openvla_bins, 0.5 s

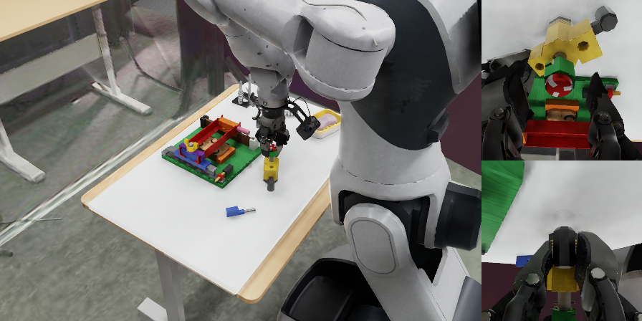R 90 -13 1342, -3 99 17, 100 4 -4, 21. L 86 -37 1243, 4 77 64, -53 56 -64, 54. Camera 883, 0 -77 -64

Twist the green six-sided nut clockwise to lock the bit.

128 128 128 128 128 128 0 128 137 135 128 128 128 116
